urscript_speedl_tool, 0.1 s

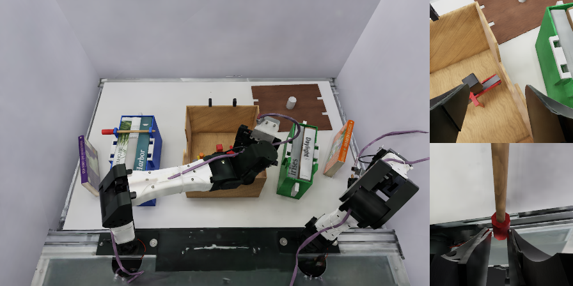R 482 899 255, -5 98 -20, 96 -1 -28, 18. L 131 697 417, 35 34 87, 92 7 -39, 67. Camera 944, 0 86 51, 100 0 0

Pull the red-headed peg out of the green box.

speedl(in_tool([0.006, 0.002, 0.028, 0.00, 0.03, -0.03]), a=5) # right
rq_move(255) # right
speedl(in_tool([0.006, -0.107, 0.046, -0.01, -0.18, 0.36]), a=5) # left
rq_move(69) # left
